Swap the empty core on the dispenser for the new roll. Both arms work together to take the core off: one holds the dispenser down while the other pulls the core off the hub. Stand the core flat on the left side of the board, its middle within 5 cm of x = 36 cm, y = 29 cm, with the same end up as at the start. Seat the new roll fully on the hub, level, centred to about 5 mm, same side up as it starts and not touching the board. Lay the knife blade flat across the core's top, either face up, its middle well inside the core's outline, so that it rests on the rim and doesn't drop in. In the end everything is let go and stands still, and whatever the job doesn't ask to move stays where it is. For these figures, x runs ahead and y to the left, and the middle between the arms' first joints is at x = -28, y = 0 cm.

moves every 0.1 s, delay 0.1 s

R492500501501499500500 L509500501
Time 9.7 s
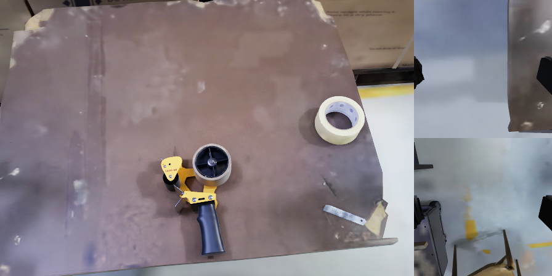C563 R632734349502600503600498497096e636717295 L358735350499600497600501501096e357719300

R484499503 L517499502500498500500
R467498506504497501485 L535497505500496500500
R453497509506495501485 L551497507501495500500
R444497510506495501481 L560496508501495500500
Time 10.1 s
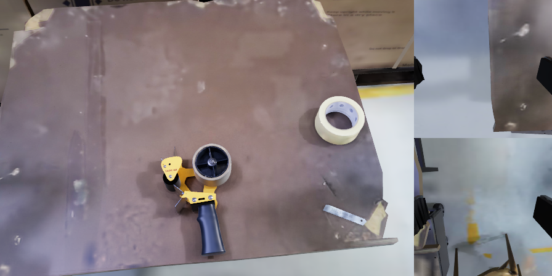C563 R622733351502600507600498500085e630718295 L369734351499600497600501505096e365718302

R440496511507495502485 L563496508501495499500
R439496510507494502482e468501502 L564496509501494499500
R439497510506494501485e470500502 L563496508500494500500
R440497508507495501481 L563495508500495500500
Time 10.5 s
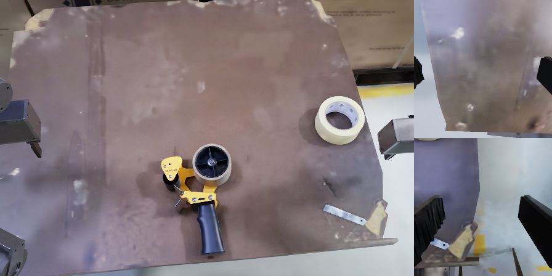C563 R599732355499599516600500507061e617719296 L393733354499600498599501514096e383717304

R439497505507495502484 L564495508501494500500
R439497500507494502482 L563495508501494500500
R438498497507494502486 L563496508501495499500
R440499492509494503490 L562496508501494499500
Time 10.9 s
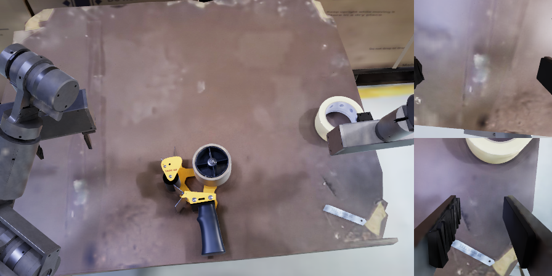C563 R570731358495596528599500515033e601720293 L423731357500600499597501524096e404710305

R440499489511493503493 L563495507500494500500
R441500484511493504492 L563495507500495500500e527478508
R441501481511494504494 L563496506501494500500e523478509
R442502478511494504493 L561499504502493500500
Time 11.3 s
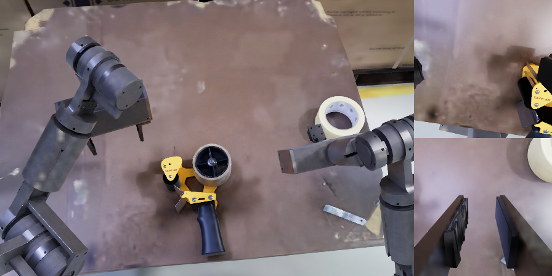C563 R544731354487590543597502525022e591722283 L451730360500600499594500533096e418701305

R443501476511493504494 L563501501502493499500
R444502476510493503492 L562503497503493498500
R443502477511494503494 L561505494503492497500e519483498
R444501476511494504495 L553505494503493498500e512485502
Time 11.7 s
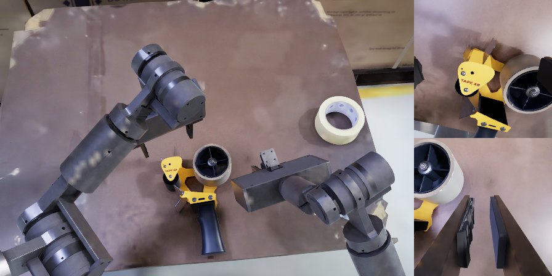C563 R522731346479581554594502533013e585724271 L474731360502600503590497543096e429694304

R445501476510494504500 L542505496503494499500
R454502480509495503500 L528503496502496499500
R462501484507495502500 L516501498501498499500
R475501489504497501500 L508501500
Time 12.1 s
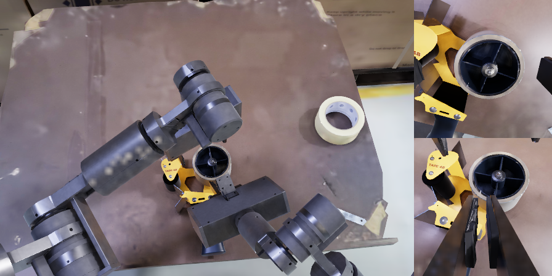C563 R498731337470570565591501542007e582725262 L494733357504600506586493551096e434688305

R485500493503498501500
R493500497e501500503 Le492499510
Re501500505 Le492499510
L498500502
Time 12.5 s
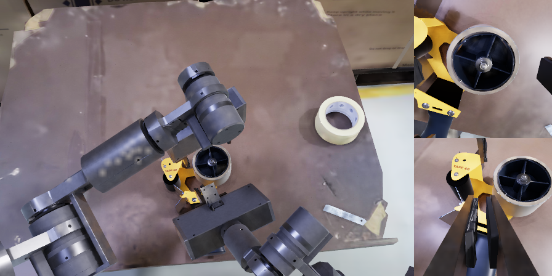C563 R492732334467567567590500544007e581725261 L495733357505600507586492551096e433687307

hold
hold
hold
hold
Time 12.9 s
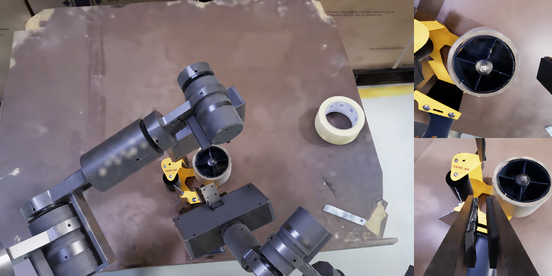C563 R492732334467567567590500544007e581725262 L495733357505600507586492551096e432687307

hold
hold
hold
R499505502 L503503498502500502500
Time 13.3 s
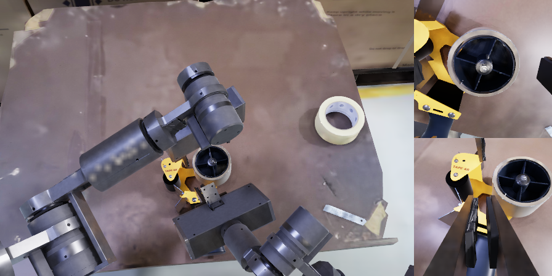C563 R492732334467567567590500544007e581725262 L495733357505600507586492551096e432687307

R498511504 L506506495503499503500
R499517505 L509508492503499504500
R499521505 L510510491504500505500e503494501
R501516501 L508508492504500504500e500495504
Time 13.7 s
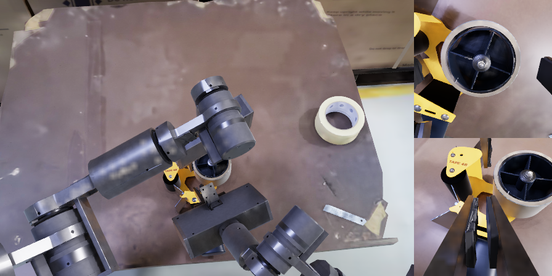C563 R491736336467567567590500544007e582725262 L497735356501599511585494552096e434686305

R504509497 L504506496503500504500
R504506496 L503503498
R505505496
R505504496 Le492497511
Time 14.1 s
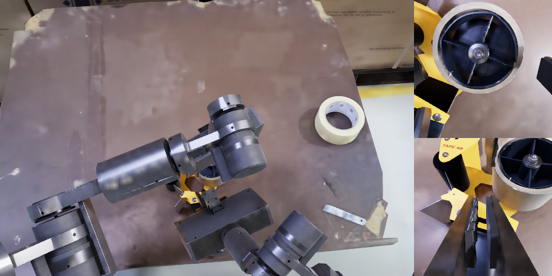C563 R492741335467567567590500544007e585726261 L500738353496599515585496552096e435685306

R504504496 Le491496514
R502502498 L498500502
hold
hold
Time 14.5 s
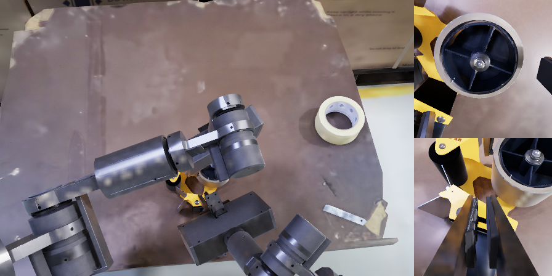C563 R494742334467567567590500544007e587727259 L500738353496599515585496552096e434684308

hold
hold
hold
hold
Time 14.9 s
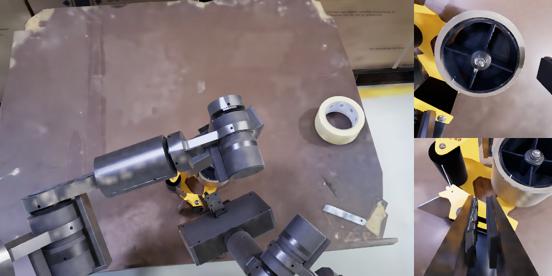C563 R494742334467567567590500544007e587727259 L500738353496599515586496552096e433684309

hold
hold
R500501500 L499505501501499499500
R500502500 L499511502
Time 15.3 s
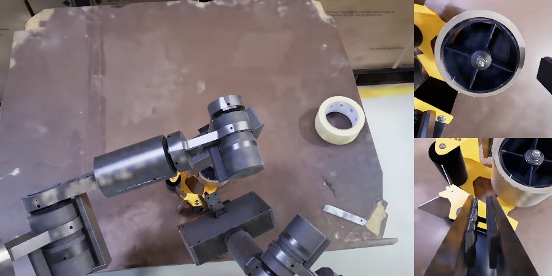C563 R494742334467567567590500544007e587727259 L500738353496599515585495552096e433684309

L498518502
L498521503e491503506
L498517502e491500508
L498511504
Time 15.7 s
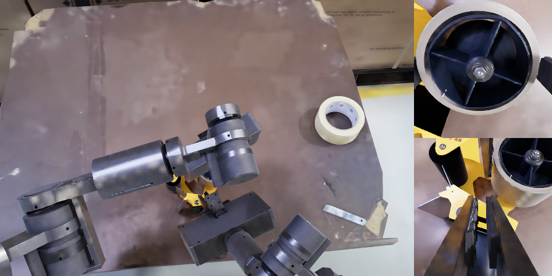C563 R494742334467566567590500544007e587727259 L500745353497599515585495552096e431686310

L500505501500500500476
L499501499500500500476
L500501499500500500487
L500501500500500500487
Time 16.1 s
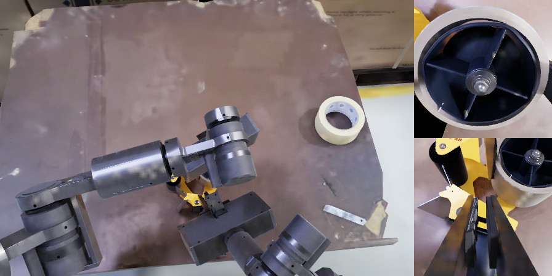C563 R494742334467566567590500544007e587727259 L499747355497599516585495553085e430686310

L500500500500500500487
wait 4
L500498499
L501495499
L501493498
L501492498e496495509
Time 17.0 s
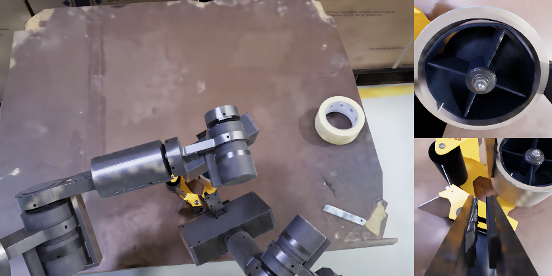C563 R493742334467566567590500544007e587727259 L499746354496599516585495553085e430685311

L501487498e495492512
L499480499
L501477497
L502477496
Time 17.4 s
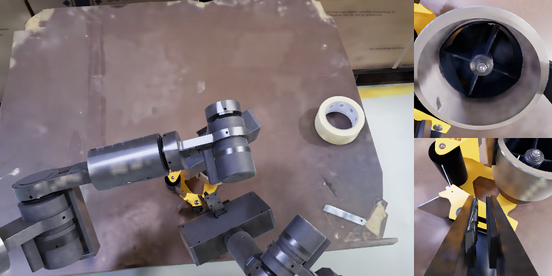C563 R493742334467566567590500544007e587727259 L499739353496599516585495553085e429683314

L501482497
L501488498e496490511
L501495499e496492510
L499498503
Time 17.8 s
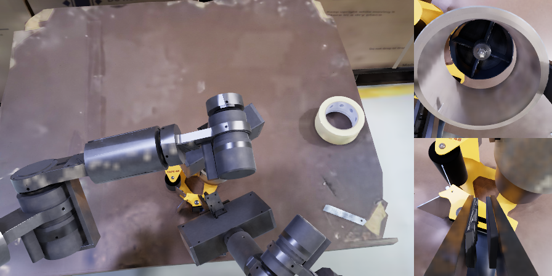C563 R493742334467566567590500544007e587727259 L500733351497599515585495553085e429680317

hold
hold
hold
R502494499 L494496503
R504488497 L489492507
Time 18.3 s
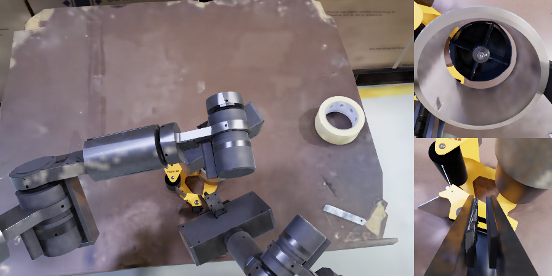C563 R493742334467566567590500544007e587727259 L500733352497599516585495553085e429679318

R515484493 L475490517500501500490
R526483489 L463489525499502500490
R541485498494503498500 L456498530497503499490e459503526
R554485507487507497500 L451506533497504499490e454505524
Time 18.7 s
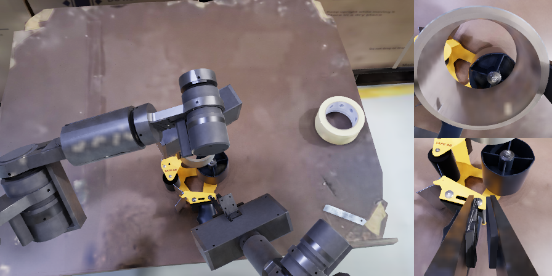C563 R500736331467567567590500544007e590728258 L490728359497599515586495551085e421680323

R557486518484510497510 L448509535497504500490
R555489525482511496510 L451509533496505500490
R553492531483510496509 L450508533496504499490
R550496536485509497506 L449508533497504499490
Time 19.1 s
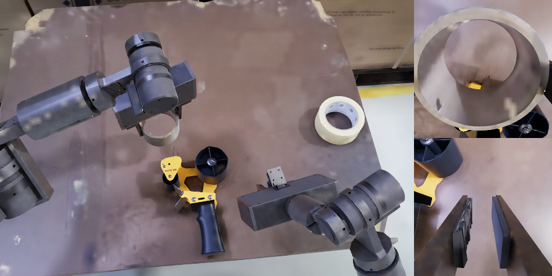C563 R528731338481585549595504529019e587725268 L466732375499600509590497544085e401682333

R549501540487508497506 L449509533497504500490
R547503543488507498500 L450509533496504500490e472499507
R546505543489507498505 L451508533496505500490e475498506
R546506543489507497500 L450508532497504499490
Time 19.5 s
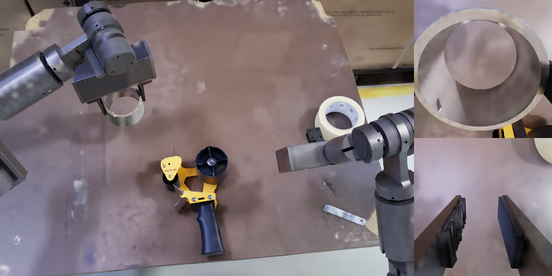C563 R546732352489593534598505519027e588721285 L448735388500600504592499538085e388682337

R546506543489506497506 L454514530497503499490
R546505543489506497505 L459520527497503500490
R546505543488507497505 L471523518
R544505542489507498500 L483525510
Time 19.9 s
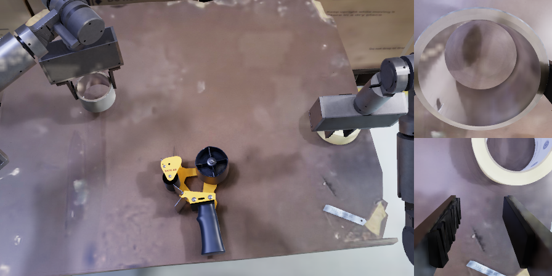C563 R569736372496599515600503507036e596712304 L427743402501600499595499532085e379680340

R538504536491505498500 L491520505
R533503530492504498500 L496514502
R522501521495503499500 L499510500
R513501512497502499500 L500509499
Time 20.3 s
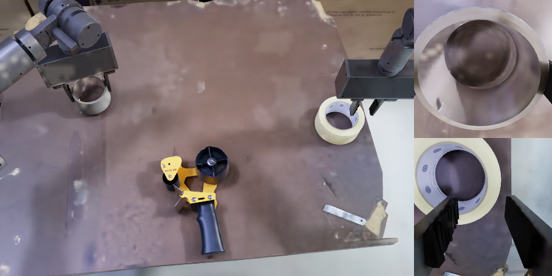C563 R585738386499600502600501500038e602703318 L424750404501600499595500532085e378681339

R506500506 L500505500
R501499502
hold
hold
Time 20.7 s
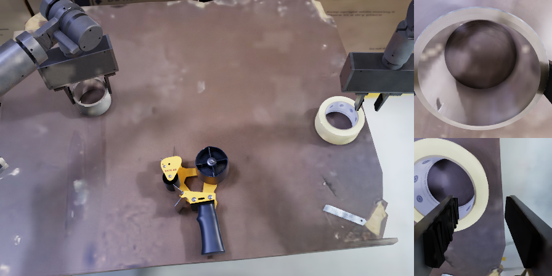C563 R587738388500600500600500498038e604701320 L424752404501600499595500532085e378681339

R500507500 L500500499500500500514
R500514500 L500500500500500500511
R499523499 L500501500500500500505
R499528499
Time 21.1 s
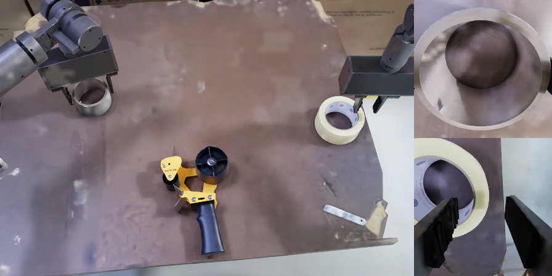C563 R587742388500600500600500498038e604702319 L424752404501600499595500532095e378681339

R500522498 L500493500
R500514499 L500487500
R500506500500501501462 L500476500
R500501499500501501462 L500466499
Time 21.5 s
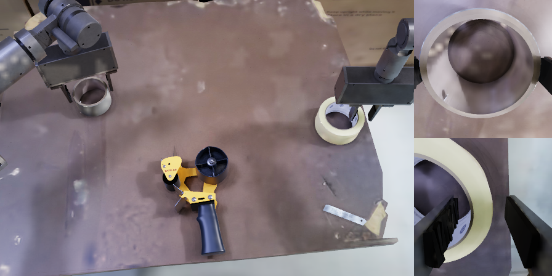C563 R587750388500600500600500498028e604705316 L424748404501600499595500532095e378680340

R500500500500500500484 L502467495
R499500500500500500484 L504470491
R499500500500500500484 L503480493
L502489496
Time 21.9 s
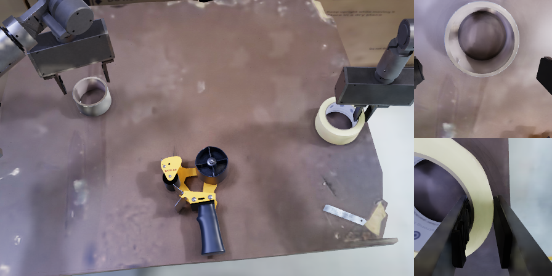C563 R587750388500600500600500498018e604705316 L425735401501600499595500532095e376678342

L501495498
hold
hold
hold
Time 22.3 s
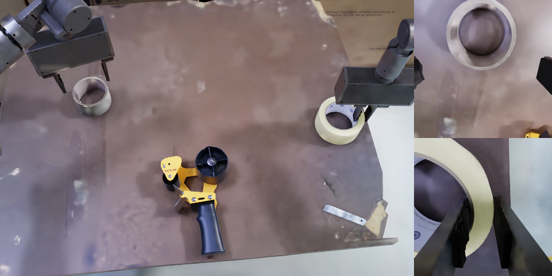C563 R587750388500600500600500498018e604705316 L425733400501600499595500532095e375677342

R500491500
R500483500
R481478492501500499490
R462475484
R450476479502499499490
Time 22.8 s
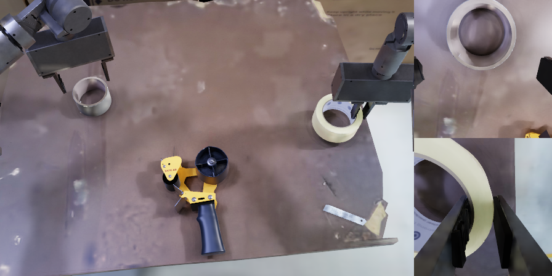C563 R581743385500600500600500497018e600704317 L425733400501600499595500532095e375677342

R446478477503499499490
R445479476503499499490
R445479475
R445479476502500499490
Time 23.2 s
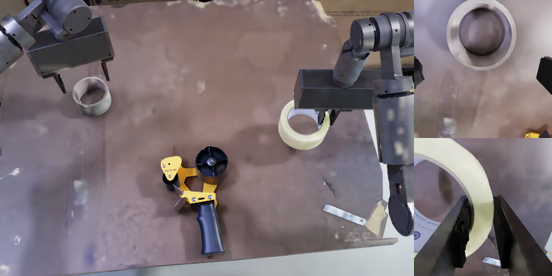C563 R558733375502600504600498498018e585702313 L425733400501600499595500532095e375677342

R444479476503500499490
R443483474
R442486474501499499490
R442493474
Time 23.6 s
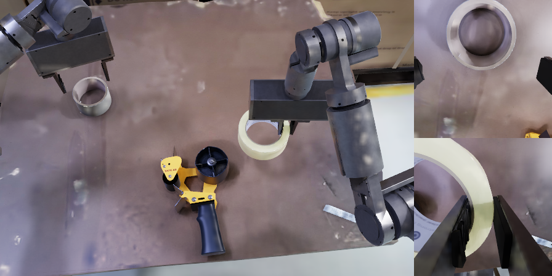C563 R537726366503600506600497497018e571698309 L425733400501600499595500532095e375677342

R443498474
R453503478
R462505482
R480509490
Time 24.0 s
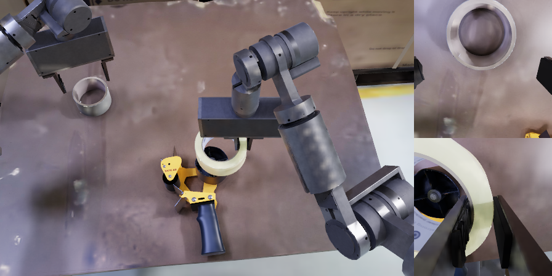C563 R514725357504600507600496498018e556692302 L425733400501600499595500532095e375677342

R495512497e507506503
R500508499e509505506
R501502501
hold
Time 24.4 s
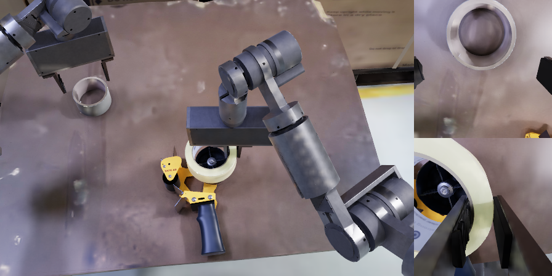C563 R509729354504600507600496498017e556693301 L425733400501600499595500532095e375677342

hold
R500504501
R500508502
R501508501
R501506500
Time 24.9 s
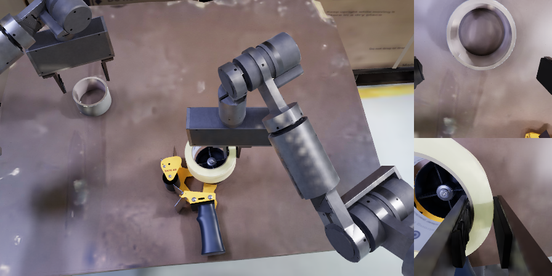C563 R509730355504600507600496498017e556693301 L425733400501600499595500532095e375677342

R500505500e507502506
R500505500e507501508
R502503502
hold
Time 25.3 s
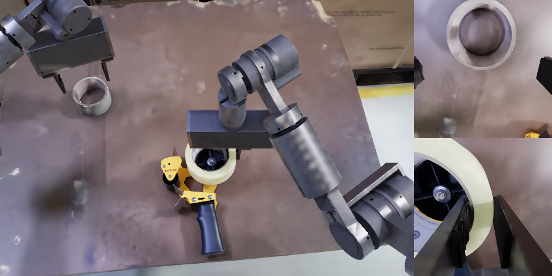C563 R509733355504600507600496498017e559694303 L425733400501600499595500532095e375677342

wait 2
R500504500
R500509500
R501513501
R501515501
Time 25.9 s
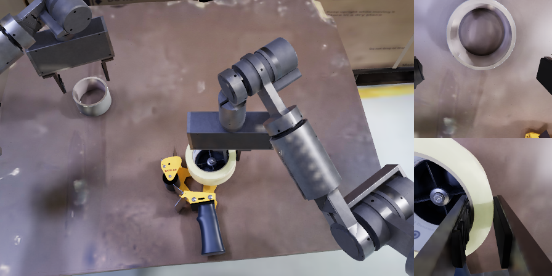C563 R509736355504600507600496498017e559695302 L425733400501600499595500532095e375677342

R501513500
R501510500e507503505
R501506500500500500514e506501506
R501501501500500499513
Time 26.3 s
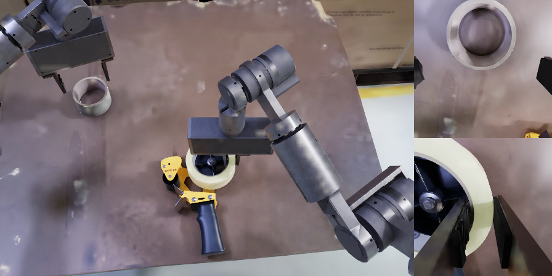C563 R509741355504600507600496498021e561697302 L425733400501600499595500532095e375677342

R500500500500500500505
hold
hold
hold
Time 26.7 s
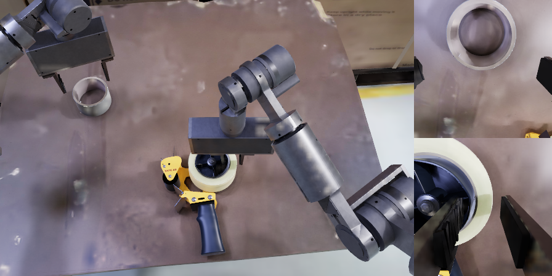C563 R509741355504600507600496498031e562697303 L425733400501600499595500532095e375677342

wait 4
R502493501
R505487502
R516485498499493500500
R527485494499487500500
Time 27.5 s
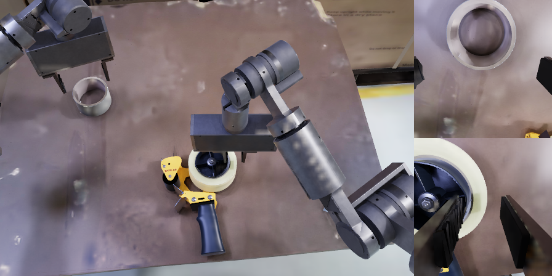C563 R512737355504600506600496501031e563698304 L425733400501600499595500532095e375677342

R537496489499480500500
R543507484498473500500
R545512483498472499500
R545512483498472499500
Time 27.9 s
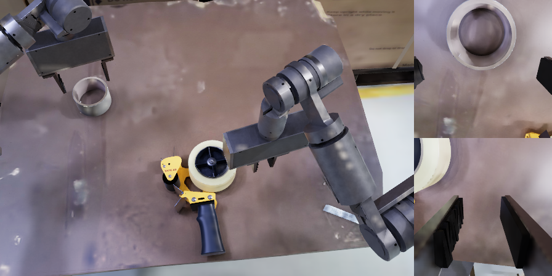C563 R527736349502600505594497535031e577706304 L425733400501600499595500532095e375677342

R547515483498472500500
R551518483498472500500
R550520483498473499500
R549521483498473499500
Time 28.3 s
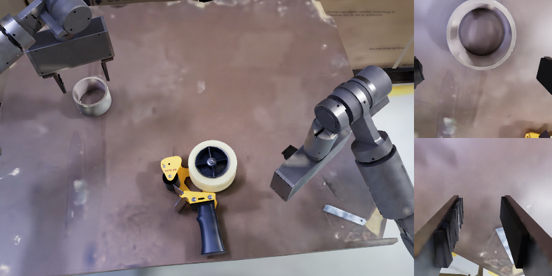C563 R547742341500600502569498572031e598715302 L425733400501600499595500532095e375677342

R542518487499478500500
R535515490499482500500
R523510493499488499500
R514506495499494499500
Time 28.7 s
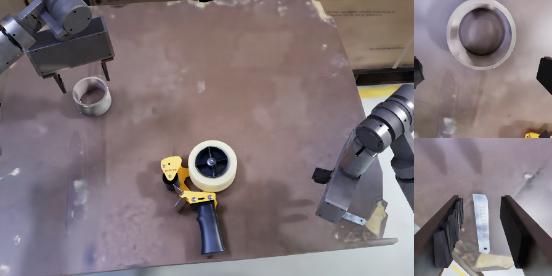C563 R563749335500600500543500590030e616719298 L425733400501600499595500532095e375677342

R506503498
hold
hold
hold
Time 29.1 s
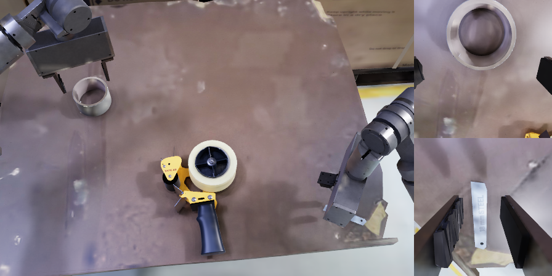C563 R565750334500600499540500592030e620720297 L425733400501600499595500532095e375677342

R501507498
R503514497
R504516496
R503516497500499500500
R501513498
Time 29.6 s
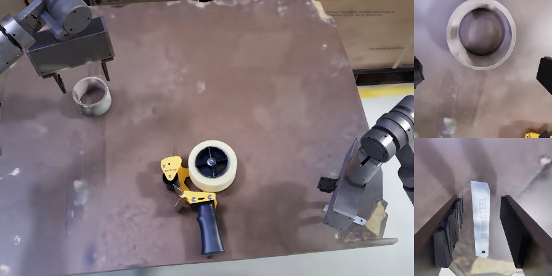C563 R566755333500600500540500592030e622721295 L425733400501600499595500532095e375677342

R501511499
R501506500
hold
hold
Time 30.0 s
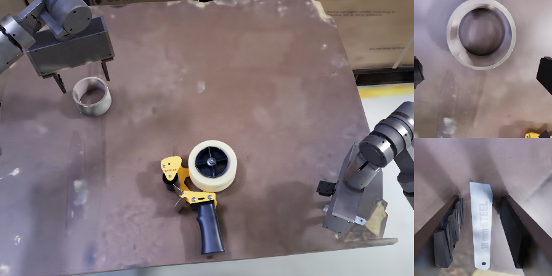C563 R567759333500600500539500592030e623722292 L425733400501600499595500532095e375677342

hold
hold
hold
R500501500
hold
hold
R500501500
hold
hold
R500501500
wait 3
R500499500
R500498500
hold
hold
